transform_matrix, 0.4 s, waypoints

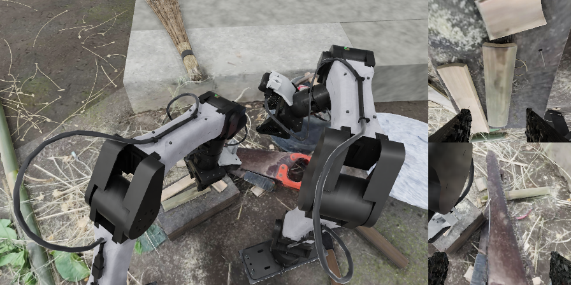R 271 -250 262, 41 57 -71, 80 -60 -2, 77. L 222 -59 134, -5 27 -96, -99 -15 1, 43. Camera -100 7 795, 53 -18 -83, -32 -95 0
right matrix: 0.439 0.798 0.413 0.271 0.562 -0.602 0.567 -0.250 0.701 -0.017 -0.713 0.262; gripper: 0.077
left matrix: 0.144 -0.988 -0.050 0.222 -0.952 -0.152 0.265 -0.059 -0.270 0.010 -0.963 0.134; gripper: 0.043

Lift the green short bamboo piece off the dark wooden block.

right matrix: 0.440 0.797 0.414 0.271 0.562 -0.604 0.566 -0.250 0.701 -0.017 -0.713 0.262; gripper: 0.078
left matrix: 0.141 -0.989 -0.043 0.219 -0.954 -0.147 0.261 -0.063 -0.265 0.004 -0.964 0.103; gripper: 0.042
